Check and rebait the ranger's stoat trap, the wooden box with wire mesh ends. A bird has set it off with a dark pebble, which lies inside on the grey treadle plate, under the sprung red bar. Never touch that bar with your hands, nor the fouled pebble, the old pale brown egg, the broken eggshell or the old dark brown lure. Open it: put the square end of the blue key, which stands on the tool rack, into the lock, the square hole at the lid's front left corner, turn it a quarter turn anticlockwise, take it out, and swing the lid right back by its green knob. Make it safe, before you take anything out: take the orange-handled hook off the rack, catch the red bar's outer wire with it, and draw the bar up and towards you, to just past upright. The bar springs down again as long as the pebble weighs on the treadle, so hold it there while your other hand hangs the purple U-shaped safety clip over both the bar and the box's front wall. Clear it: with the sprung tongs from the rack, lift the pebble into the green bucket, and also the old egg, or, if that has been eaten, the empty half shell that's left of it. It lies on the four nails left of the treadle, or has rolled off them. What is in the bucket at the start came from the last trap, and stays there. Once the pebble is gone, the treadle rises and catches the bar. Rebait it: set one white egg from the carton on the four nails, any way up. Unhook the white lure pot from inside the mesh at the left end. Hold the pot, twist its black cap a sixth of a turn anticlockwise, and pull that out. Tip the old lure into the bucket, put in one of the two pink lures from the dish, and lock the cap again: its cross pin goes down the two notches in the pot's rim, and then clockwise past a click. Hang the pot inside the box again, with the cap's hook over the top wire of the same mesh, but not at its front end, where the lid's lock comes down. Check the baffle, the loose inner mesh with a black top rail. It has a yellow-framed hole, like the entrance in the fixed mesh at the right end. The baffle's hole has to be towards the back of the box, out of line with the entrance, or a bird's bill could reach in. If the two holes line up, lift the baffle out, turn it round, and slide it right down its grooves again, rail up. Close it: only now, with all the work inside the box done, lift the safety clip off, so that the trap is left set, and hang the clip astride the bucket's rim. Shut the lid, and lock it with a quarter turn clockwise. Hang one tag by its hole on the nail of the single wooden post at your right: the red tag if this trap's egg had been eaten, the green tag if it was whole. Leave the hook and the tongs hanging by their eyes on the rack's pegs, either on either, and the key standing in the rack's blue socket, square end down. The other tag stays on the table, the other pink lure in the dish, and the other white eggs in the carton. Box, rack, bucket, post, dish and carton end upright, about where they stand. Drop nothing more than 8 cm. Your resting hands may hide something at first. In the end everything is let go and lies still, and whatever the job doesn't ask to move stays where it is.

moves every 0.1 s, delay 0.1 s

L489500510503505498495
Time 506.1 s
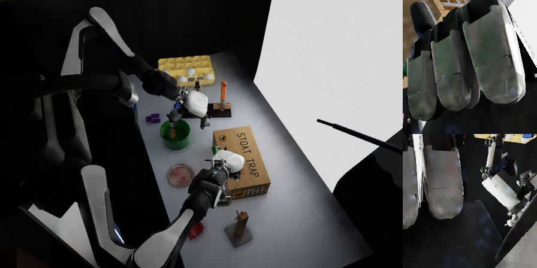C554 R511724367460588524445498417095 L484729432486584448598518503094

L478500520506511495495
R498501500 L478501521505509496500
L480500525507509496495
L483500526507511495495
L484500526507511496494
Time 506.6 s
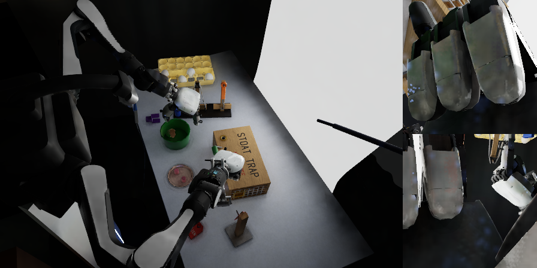C554 R511724367460588525445498417095 L477729438486589456599511490090

L487501528508509497500
L491500526508508497495
L493500525508509497500
L494500527509509496494
L495500531510510495495
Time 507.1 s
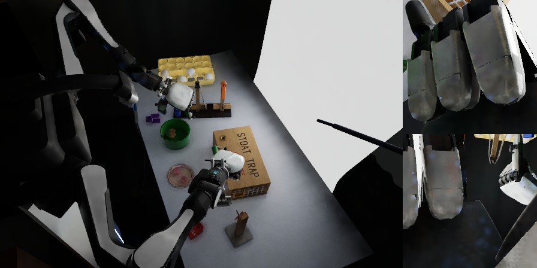C554 R511724367460588525445498417095 L472729447486592464597506476083

L496500537511513494492
L497500542512515493494
L498500545512515492491
L499501544511515492493
L500501540510514493490
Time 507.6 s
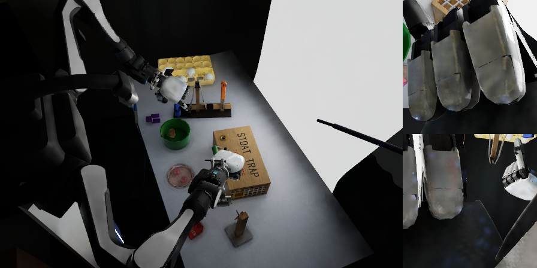C554 R511724367460588525445498417095 L471730463490598482589500455074

L500501534508512495493
L500501527506510496495
L500501517504506498500
L500501514503505498494
L500501513503505497494
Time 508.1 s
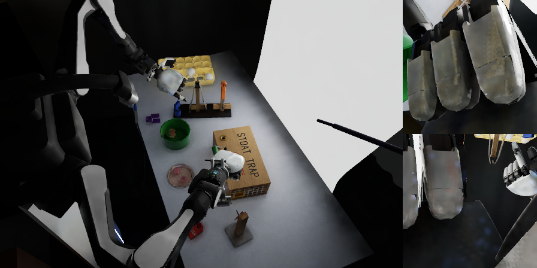C554 R511724367460588525445498417095 L470730475495600492581499441066

L500501514504505498500
L500501512503504498500
L501500510503503498500
L500501509503503499500
L501500509503503499500
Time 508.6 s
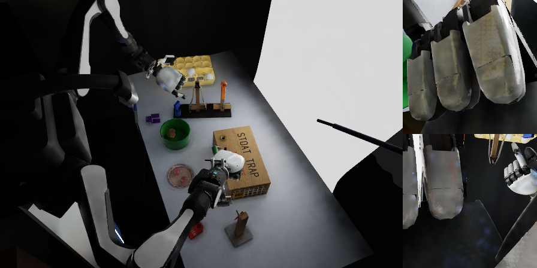C554 R511724367460588525445498417095 L470730480498600496576499436062

L501500509503503498500
L501500508502503498500
L500501505
L500500503
hold
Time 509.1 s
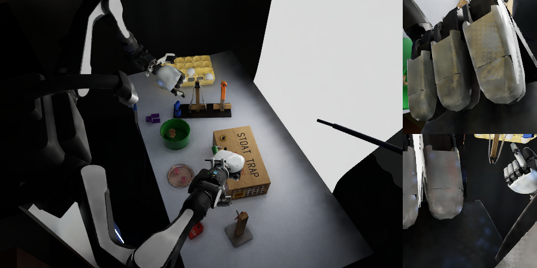C554 R511724367460588525445498417095 L470730482500600498574499433062

hold
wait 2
R508493494495498495500 L501500492501496500492
R516486489491497490500 L501500483501492500492
R523479489490496487500 L500501475499490500486
R526476491490496487500 L499501474499490500489
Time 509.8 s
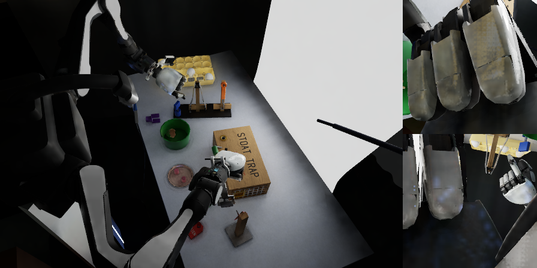C554 R515722364467593514448495415095 L470731479500600500578500437055

R525476495489497488500 L499504476499490500487
R526476498489498488500 L498507476499491500491
R522477504489498488500 L498511480498493501491
R520479508489498488500 L498513483498495501495
R517481512489498489500 L499514490499497501500
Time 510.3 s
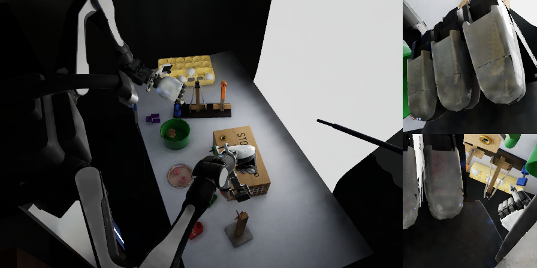C554 R528711360491599490449487415095 L470734470501600501586500450039

R515483514489498489500 L499513494
R508489513493498493500 L500509497
R505492513493498495500 L501507499
R507492510492499494500 L501507500
R508492510492500493500 L500507500
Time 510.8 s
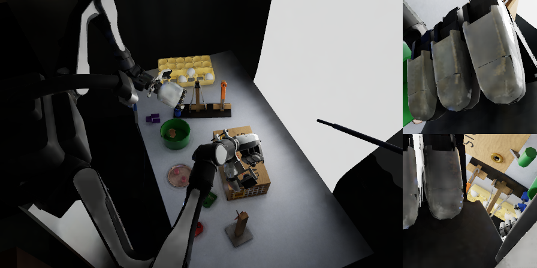C554 R533706363504597476448482416095 L470738468500600500587500451038

R503495509495499496500 L500505500
R502496508496499497500 L500504500
R503496507496500497500 L500504501
R504496506495500496500 L500504501
R504496507495499496500 L500504501
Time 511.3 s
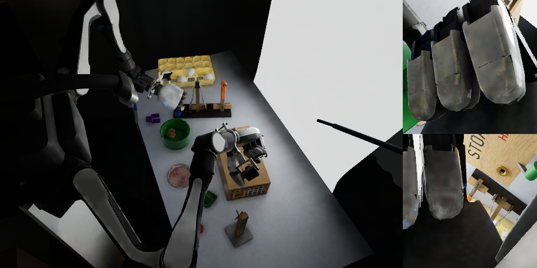C554 R536703366512593467446478419095 L470740468500600500587500451038

R504496507496499496500 L501504500
R503497506496500497500 L500504501
R501498504497500498500 L500503500
R500500503
L501500500500500500463
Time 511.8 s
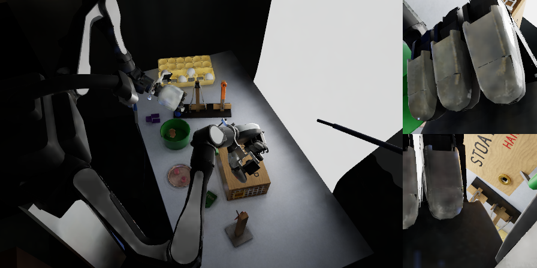C554 R538702367516591462445476420095 L470742468500600500587500451038

L501500501500500500463
L501500501500500499476
L501500501500500499492
L500500500500500500492
L500500500500500500492
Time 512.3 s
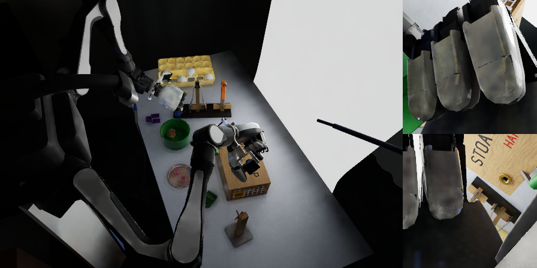C554 R538702368517591462445476420095 L470742468500600500587500451011

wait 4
L501487500
L501475499
L503456499500502499492
L504445499501504497492
L511441495501509494492
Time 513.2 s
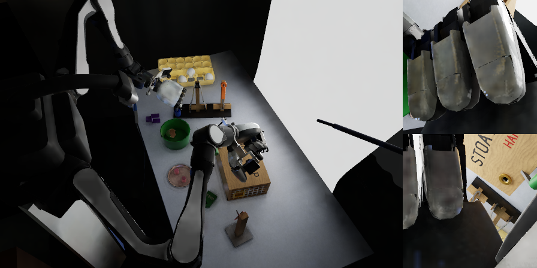C554 R538702368517591462445476420095 L470733467499600499586500449011

L516443491500513492492
L523460485497514491492
L526475481494514491492
L521489484494510495492
L522495481494511496492
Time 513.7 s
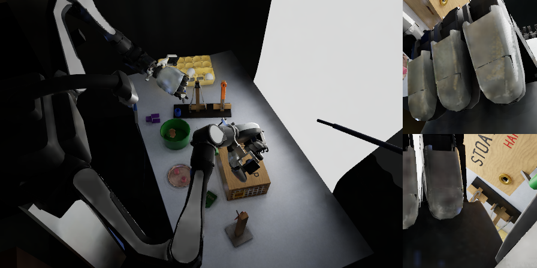C554 R538702368517591462445476420095 L479713459510599490571486431011

L525498477494513496492
L524498479495511496492
L525499477495511497492
L527499475496513498492
L528499474497514497492
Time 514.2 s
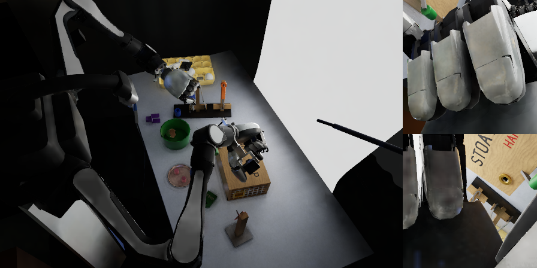C554 R538702368517591462445476420095 L488713450511598482557479421011

L529499473498513497492
L529500471499513498492
L531499469501513498492
L522498478501509499492
L522498478502508499492
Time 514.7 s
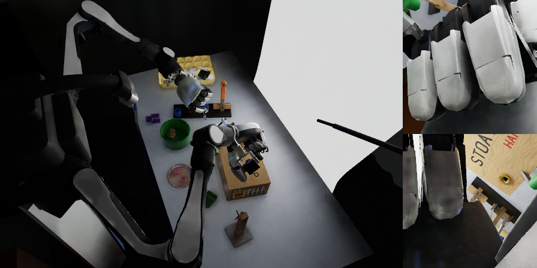C554 R538702368517591462445476420095 L500713437509597479539477411011

L525499476504509500492
L530498471505510500492
L522497477503507499492
L520498478504506500492
L519501479506506502492
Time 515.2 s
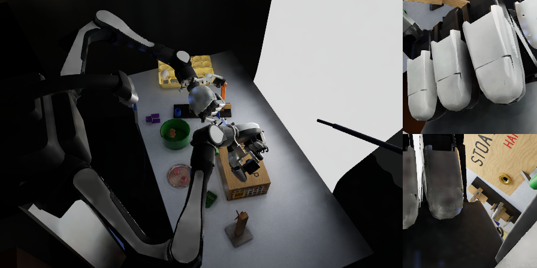C554 R538702368517591462445476420095 L510713428506599485526484405011

L521500479507506500492
L518499480506505500492
L513499485504503500492
L508503491503502501492
L503507496
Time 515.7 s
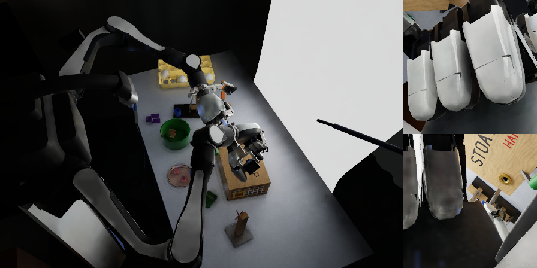C554 R538702368517591462445476420095 L517714421504600495519495402011

L502508498502500502492
L501508499
L501507499502500502492
L500507499
L501506499501500502492
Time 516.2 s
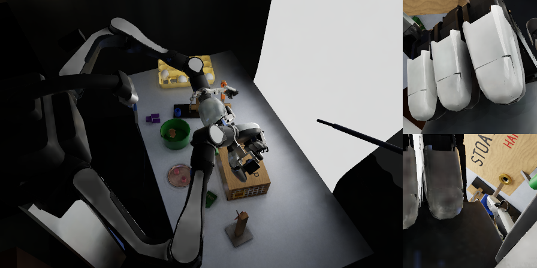C554 R538702368517591462445476420095 L518718420502600499518498402011

L500505499
L500503499
hold
hold
hold
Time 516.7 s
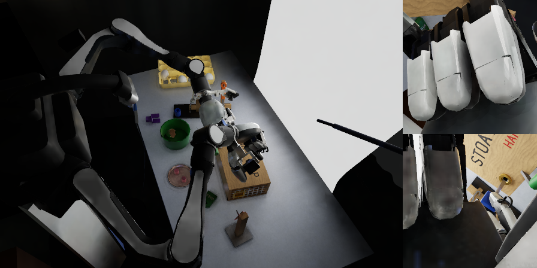C554 R538702368517591462445476420095 L518720420501600500518499402011

hold
L501502500
L501505499500500501492
L501505499
L501506499
L501506500
L501505500
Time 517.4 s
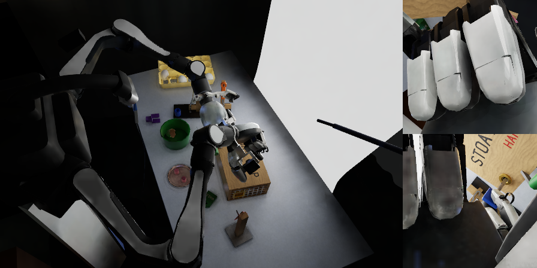C554 R538702368517591462445476420095 L518722419499600499518499402011

L501505500
L500506499
L500505499
L500503499
hold
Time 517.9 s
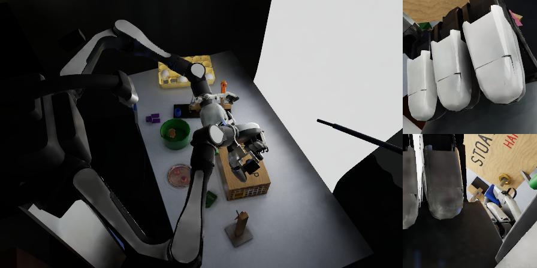C554 R538702368517591462445476420095 L518724420499600499519500402011

hold
hold
L501499500500492499492
L501498500499484498492
L499498500498479498492
L499498501498478499492
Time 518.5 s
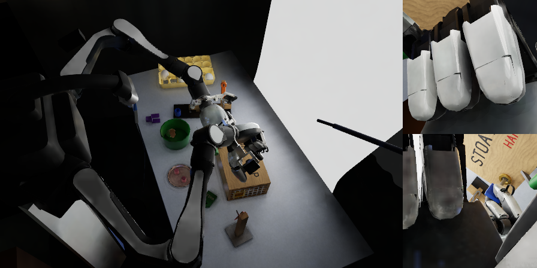C554 R538702368517591462445476420095 L518725420501600498534498406011

L498498501499478499492
L497498501500478499492
L498498499500479499492
L500497496500479499492
L500498496500479499492
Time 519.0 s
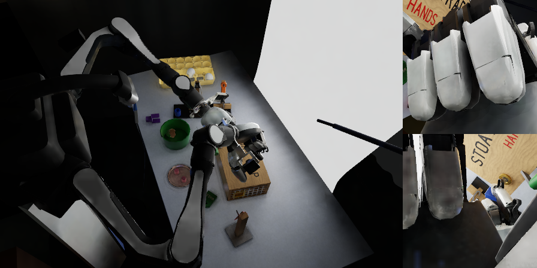C554 R538702368517591462445476420095 L518725420503600497566496425011

L500498497500479501492
L499498497500479502492
L498498498501479501492
L500498498500479501492
L502498498499479501492
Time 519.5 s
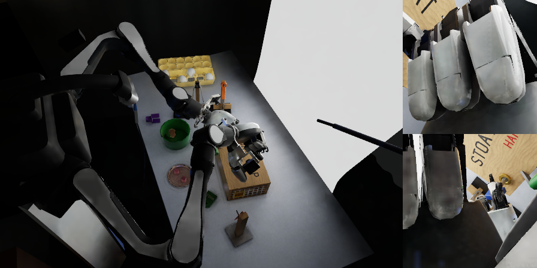C554 R538702368517591462445476420095 L518725420501600500588499452011

L502498498499479501492
L501498497500479501492
L500498497500478500492
L499498497500478500492
L500498497500479500492
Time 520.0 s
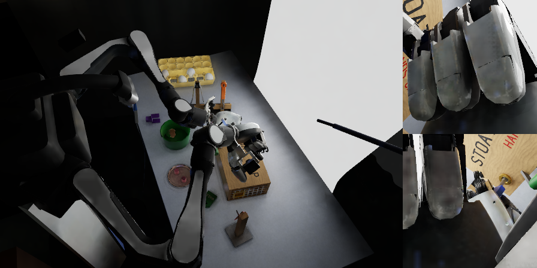C554 R538702368517591462445476420095 L518725420500600500599500486011

L501498498500479500492
L501499498500478499492
L501499498500478499492
L500498498500478499492
L500498497500478500492
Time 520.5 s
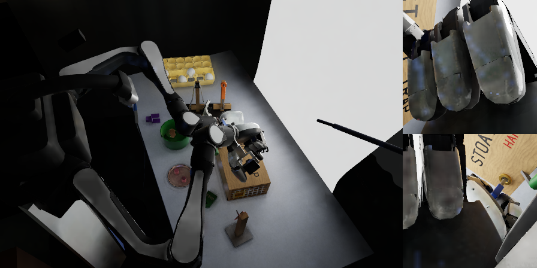C554 R538702368517591462445476420095 L518725420500600500598500518011

L500495498500492500492
L500491499500507500492
L500480499500509499492
L500472499499503499492
L501479500
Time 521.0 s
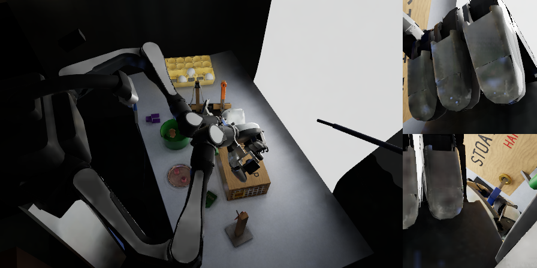C554 R538702368517591462445476420095 L517721419499600500597501524011

L502489500
L500498502
L500499502
L500499502
L500499502
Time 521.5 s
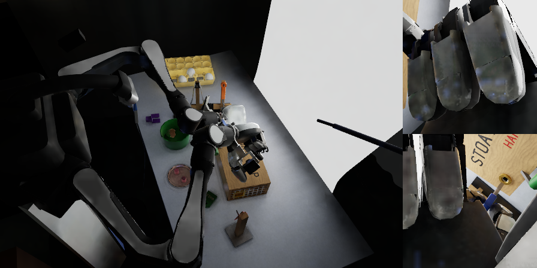C554 R538702368517591462445476420095 L518717419500600499597500524011

L500499502
L500498502
L500499502
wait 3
R494503505507504502494 L488497509501503500492
R488507509513509503494 L476496517501506500492
R491506507508505502500 L479498516500504500492
R489507508508504502493 L478497519500504500492
R487508510513508503494 L474495521500506500492
R490506507508505502495 L480497515500504500492
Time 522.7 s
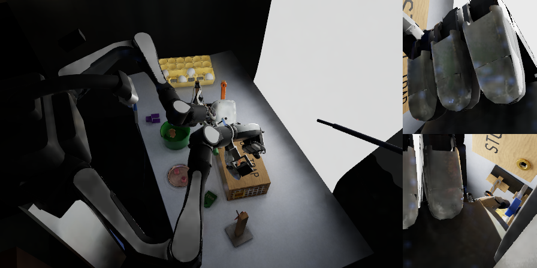C554 R534704371509597477435488425089 L509715425500600499599500516011

R489507506507505503493 L478497518500503500492
R488508510512508503494 L474495520500505499492
R491506507508505502495 L479497515500504500492
R489508506508505503493 L478496519501504500492
R487508509512508503493 L474495521500506500492
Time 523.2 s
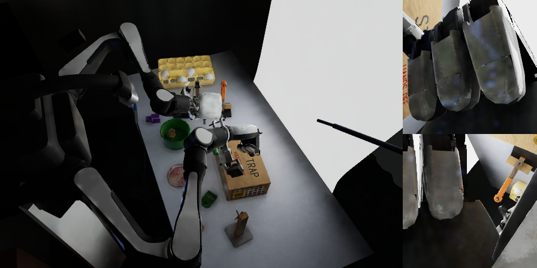C554 R530707375503600494427498431081 L499714432500600500600500508011

R484510511513509504490 L467495523500507500492
R483512511513509504493 L466495528501505500492
R483512511514509504490 L466496529501506500492
R482512510513510504493 L467497529500506500492
R482512509513510504490 L468501532500506500492
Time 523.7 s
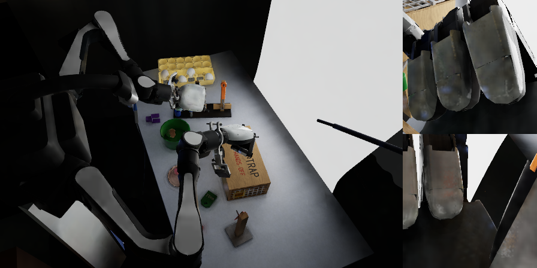C554 R524711381498598521416510447070 L485712441500600499600500495011

R483512511513509504493 L470504533500505500492
R482513511513509504490 L475508533500504500492
R482513510513510504493 L480510533501504500492
R482513510513510505490 L486512530503504501492
R481513511513509505493 L489512528504503502492
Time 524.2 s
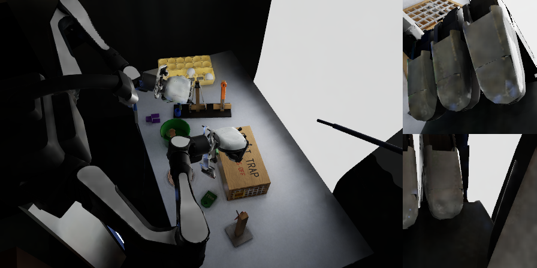C554 R517715386498588547406515468058 L474716453501600497599498485011

R482515513513509504490 L493513526503502501492
R482517514514509504493 L494515525502503501492
R485523517508506503494 L494517524503503501492
R490525517503503502500 L495516523503503500492
R492522518 L497514517
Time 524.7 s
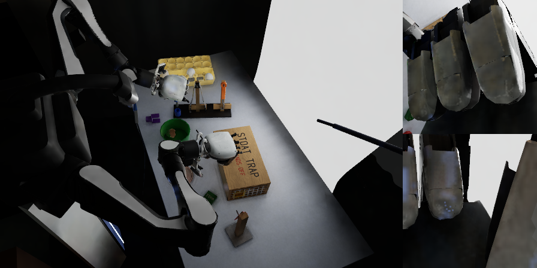C554 R511721393503575566402515486048 L471723463500600498598500481011

R495517515 L498514511
R496514513 L499514507
R498511510 L499513504499501500492
R498508507 L500510502
R499506506 L500507501
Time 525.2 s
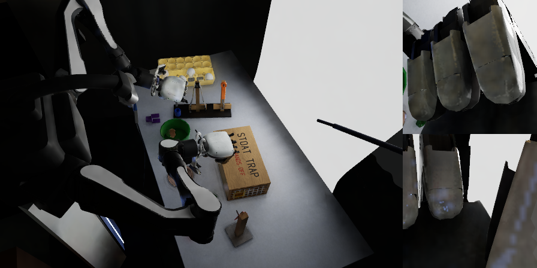C554 R510728398502575566402515486047 L470729468500600500598501478011

R499506506 L501507501
R499506506 L500507500
R499506505 L500507500
R499506505 L500507500
R499505504 L500506500
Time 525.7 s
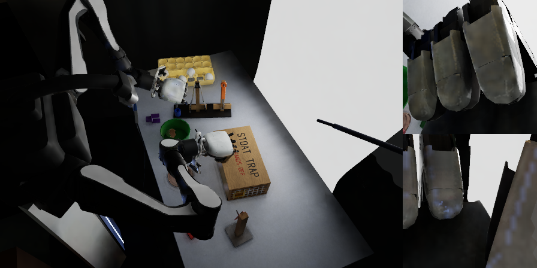C554 R510730401502575566402514486047 L470731468500600501598501478011

R499504503 L500504499
R500502502 L501502499
hold
hold
L500504500
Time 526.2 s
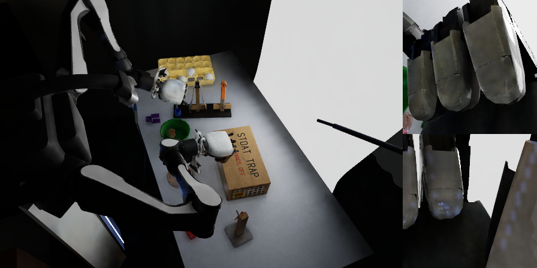C554 R510731401502575566402514486047 L470733468500600501598501478011

L500506500
L500507499
L500507499
L500508500
L500507500
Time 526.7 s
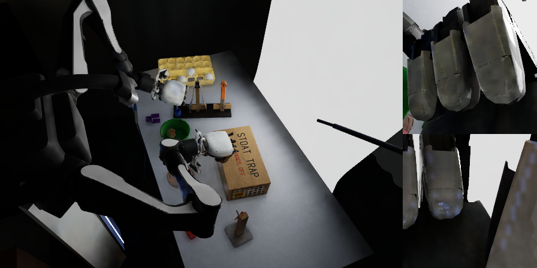C554 R510731402502575566402514486047 L470735468500600500598500478011

L500507500
L500507500
L500507500
L500507500
L500507500
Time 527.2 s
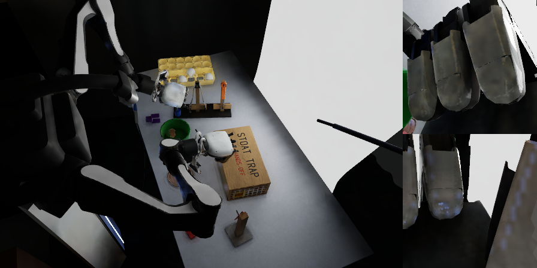C554 R510731402502575566402514486047 L470738468500600499598500478011

L500507501
L500507500
L500507501
L500506500
L500504501
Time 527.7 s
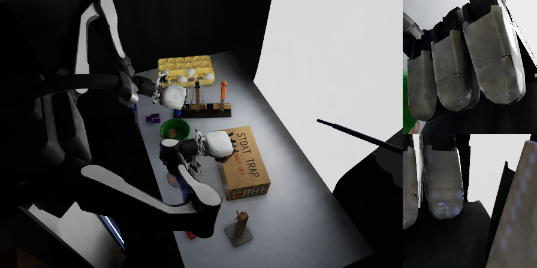C554 R510731402502575566402514486047 L470741468500600499598500478011

hold
hold
hold
hold
R500500500500500500462 L500500500500500500526
R500500500500500500462 L500499500500500500526
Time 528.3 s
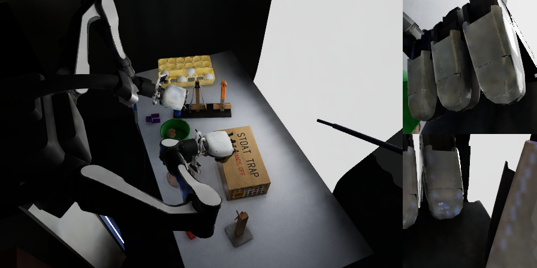C554 R510731402502575566402514486036 L470741468500600499598500478011

R505478501500500502473 L502486499501500500520
R512456502500500503492 L504472498501500500513
R521446504501500502492 L512470494501498499509
R525449505502501500492 L518475492501497499507
R526455504503501500490 L521482487499496500506
